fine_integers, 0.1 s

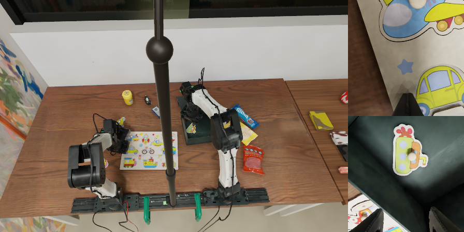R 366 -117 107, 0 0 -100, -56 -83 0, 39. L 273 241 20, 26 -17 -95, -32 -95 8, 0. Camera -199 1 997, 56 -3 -82, -5 -100 0
36620,-11734,10691,-30005,9222,26,3924,27324,24061,2008,29502,-4626,4252,0

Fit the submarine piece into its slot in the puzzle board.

38262,-12755,10581,-28471,12877,-178,4026,26398,24052,1319,29547,-4591,3713,0
